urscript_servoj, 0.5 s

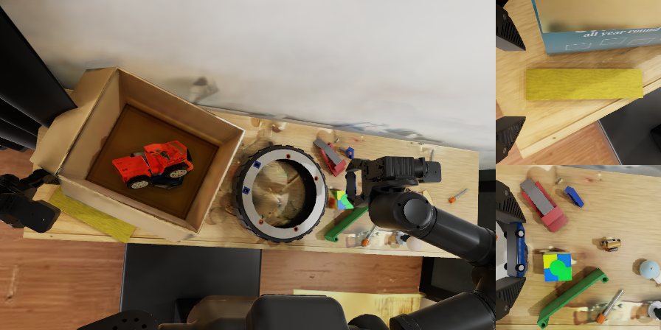R joints -121 -67 121 -138 179 -67 -89, 338 -311 166, -6 -15 -99, -100 -5 7, 70. L joints -43 116 -63 -112 9 -28 -61, 241 455 97, 1 -20 -98, -90 43 -10, 82. Camera 277 230 1019, 9 -27 -96, 8 -96 28
servoj([-2.1057, -1.1760, 2.1069, -2.4117, 3.1206, -1.1686, -1.5578]) # right
rq_move(90) # right
servoj([-0.7526, 2.0169, -1.1055, -1.9589, 0.1638, -0.4857, -1.0634]) # left
rq_move(61) # left

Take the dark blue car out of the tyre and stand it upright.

servoj([-2.4094, -0.8829, 2.7329, -2.1829, 3.1301, -1.1507, -1.4077]) # right
rq_move(188) # right
